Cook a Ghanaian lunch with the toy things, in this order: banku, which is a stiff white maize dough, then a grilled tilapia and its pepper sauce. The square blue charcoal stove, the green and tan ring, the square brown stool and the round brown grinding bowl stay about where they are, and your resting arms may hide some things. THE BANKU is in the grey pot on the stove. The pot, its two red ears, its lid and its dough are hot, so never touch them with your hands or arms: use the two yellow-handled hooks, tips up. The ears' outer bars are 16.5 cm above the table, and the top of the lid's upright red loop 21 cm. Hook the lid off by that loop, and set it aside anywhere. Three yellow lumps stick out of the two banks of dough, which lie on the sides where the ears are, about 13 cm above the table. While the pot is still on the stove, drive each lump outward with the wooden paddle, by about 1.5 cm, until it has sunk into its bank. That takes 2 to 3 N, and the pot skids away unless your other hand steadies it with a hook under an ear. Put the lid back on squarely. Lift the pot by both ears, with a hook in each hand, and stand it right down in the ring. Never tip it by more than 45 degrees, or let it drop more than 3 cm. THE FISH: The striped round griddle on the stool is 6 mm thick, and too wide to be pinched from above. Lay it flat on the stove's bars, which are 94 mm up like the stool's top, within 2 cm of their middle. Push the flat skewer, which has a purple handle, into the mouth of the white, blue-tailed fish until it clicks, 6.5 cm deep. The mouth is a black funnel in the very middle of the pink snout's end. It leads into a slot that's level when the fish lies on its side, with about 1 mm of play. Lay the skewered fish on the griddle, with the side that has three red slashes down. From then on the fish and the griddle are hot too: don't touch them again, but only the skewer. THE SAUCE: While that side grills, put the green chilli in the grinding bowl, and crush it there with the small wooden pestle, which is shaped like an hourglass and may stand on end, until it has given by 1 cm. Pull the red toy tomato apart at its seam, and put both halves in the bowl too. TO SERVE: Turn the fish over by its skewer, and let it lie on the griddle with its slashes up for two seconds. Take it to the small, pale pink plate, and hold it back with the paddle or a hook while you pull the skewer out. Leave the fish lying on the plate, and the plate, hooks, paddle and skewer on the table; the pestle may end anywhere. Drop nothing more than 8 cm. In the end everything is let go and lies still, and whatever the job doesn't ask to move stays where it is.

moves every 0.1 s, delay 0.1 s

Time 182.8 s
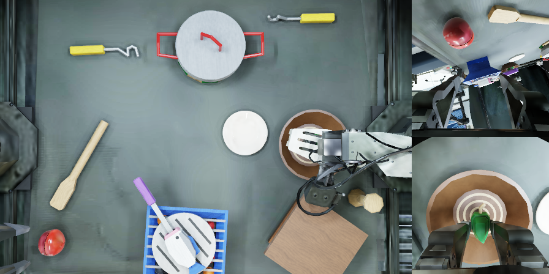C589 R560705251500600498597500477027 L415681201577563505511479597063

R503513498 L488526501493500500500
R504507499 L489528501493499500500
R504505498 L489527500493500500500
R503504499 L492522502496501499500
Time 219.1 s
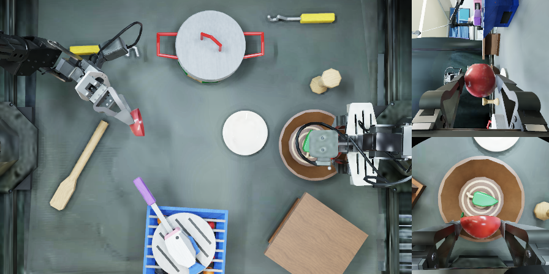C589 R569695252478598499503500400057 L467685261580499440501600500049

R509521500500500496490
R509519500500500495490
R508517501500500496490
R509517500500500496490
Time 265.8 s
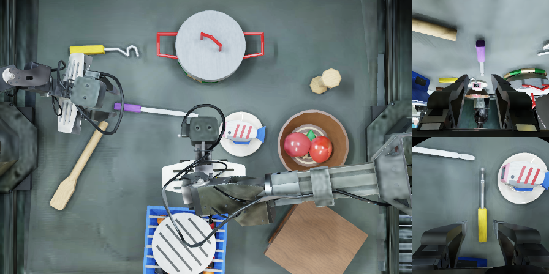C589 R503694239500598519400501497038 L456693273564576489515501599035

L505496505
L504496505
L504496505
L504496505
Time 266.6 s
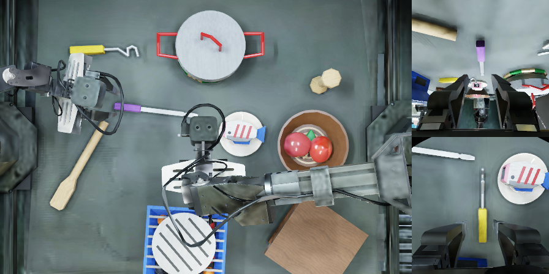C589 R503694239500598519400501497038 L456693273564576489515501599035

L504495505
L504496505
L504496505
L504496505
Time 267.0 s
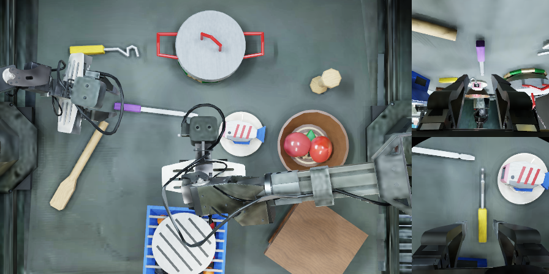C589 R503694239500598519400501497038 L456693273564576489515501599035

done
